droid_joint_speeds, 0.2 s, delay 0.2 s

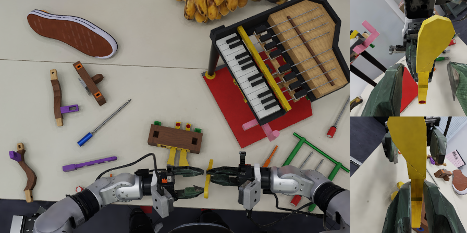R joints -59 -77 90 -3 18 -57 5, 208 -48 115, 9 98 -17, 77 4 64, 12. L joints -41 61 -68 -8 -9 -47 -5, 192 -24 132, 3 -100 6, -74 -7 -67, 44. Camera 87 38 933, 31 0 -95, -2 -100 0

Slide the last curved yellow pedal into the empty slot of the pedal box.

[0.00, 0.00, 0.00, 0.00, 0.00, 0.00, 0.00, 1.00, 0.02, 0.02, 0.01, 0.01, 0.00, -0.03, 0.02, 1.00]
